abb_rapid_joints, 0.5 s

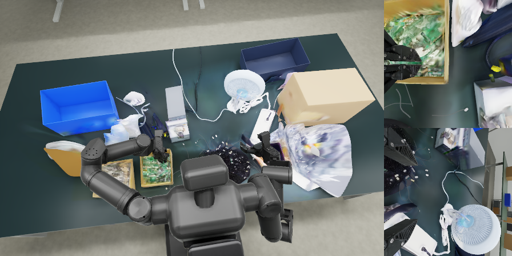R joints 26 -12 -30 -156 -3 72 43, 369 -315 216, 77 25 -59, 30 -95 -2, 108. L joints 87 128 58 -111 151 24 58, 340 196 66, 0 0 -100, -1 -100 0, 8. Camera -107 40 1351, 45 -3 -89, -11 -99 -2
T_ROB_R: MoveAbsJ [25.8,-12.2,-30.4,-156.3,-3.3,72.3,42.8], vmax, fine, tool0;
T_ROB_R: g_MoveTo 108.0;
T_ROB_L: MoveAbsJ [87.4,128.0,58.4,-111.5,151.0,24.4,57.7], vmax, fine, tool0;
T_ROB_L: g_MoveTo 7.6;

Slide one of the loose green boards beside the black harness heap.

T_ROB_L: MoveAbsJ [86.0,130.3,61.7,-112.9,160.2,15.8,63.3], vmax, fine, tool0;
T_ROB_L: g_MoveTo 0.2;
